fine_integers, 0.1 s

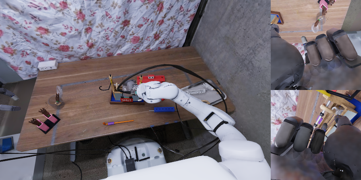R 515 -40 178, 58 -40 -70, -57 -82 0, 25, tips -45 -138 236, -44 -173 239, -20 -140 138, -1 -141 133, 16 -150 128. L 360 444 424, -8 -37 -93, 81 52 -27, 59, tips -91 129 214, -93 203 219, -43 153 124, -25 150 119, -9 162 112. Camera 41 38 878, 56 -10 -83, -18 -98 0
51549,-3994,17781,25825,-8116,10773,2527,-4489,-13770,23587,-4431,-17319,23948,-1959,-13983,13807,-87,-14144,13267,1591,-14956,12829,36048,44391,42414,13858,26484,-5610,5946,-9117,12855,21392,-9321,20305,21865,-4298,15282,12449,-2510,15021,11870,-868,16192,11157

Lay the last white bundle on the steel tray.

52534,-4943,16399,25785,-8117,10711,2443,-4519,-13715,23606,-4415,-17281,23934,-1963,-13990,13799,-83,-14136,13275,1591,-14956,12829,36049,44386,42417,13873,26499,-5599,5887,-9122,12844,21391,-9360,20383,21859,-4298,15281,12449,-2510,15021,11870,-868,16192,11157
